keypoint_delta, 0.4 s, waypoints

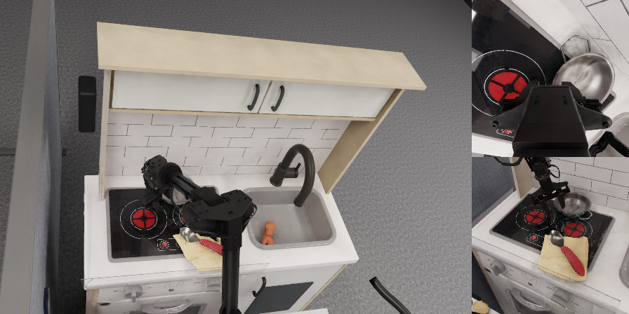R 49 854 599, 17 97 18, 60 -25 76, 34. Camera 885, 20 73 66, 97 -26 0

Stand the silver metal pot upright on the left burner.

R500500501521491528481507477
